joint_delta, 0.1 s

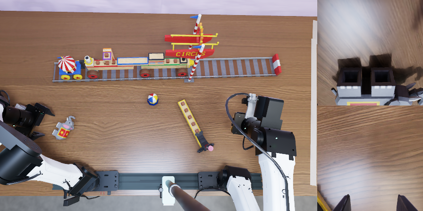R joints -10 52 46 -59 0 0, 206 -282 169, 41 -6 -91, -16 -99 0, 31. L joints 47 108 70 -66 12 -15, 210 430 64, 1 -32 -95, 90 -41 14, 81. Camera 40 21 912, 28 -2 -96, 0 -100 2

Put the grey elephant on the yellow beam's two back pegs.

R500500500500500500499 L498509499482492497501
